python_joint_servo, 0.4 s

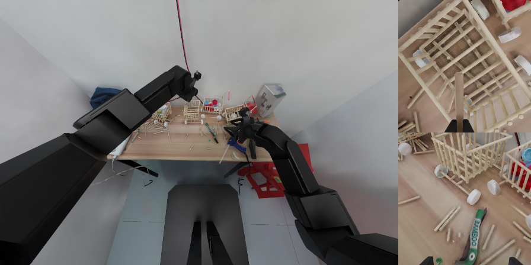R joints 1 19 9 -108 -26 30 45, 495 -112 179, 61 61 -50, 71 -71 1, 46. L joints 52 -16 -57 70 44 1 -79, 666 79 173, 24 -9 -97, -63 -77 -8, 4. Torso joints 34. Base. Camera 218 27 608, 49 0 -87, -1 -100 0
right.servo_j([0.018, 0.329, 0.156, -1.881, -0.458, 0.524, 0.783])
right.gripper.move(0.046)
left.servo_j([0.903, -0.285, -0.991, 1.218, 0.769, 0.023, -1.385])
left.gripper.move(0.004)
torso.move(0.034)
base.move(0.000, 0.000, 0.000)

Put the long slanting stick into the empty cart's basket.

left.servo_j([0.923, -0.217, -1.016, 1.006, 0.765, -0.046, -1.274])
left.gripper.move(0.002)
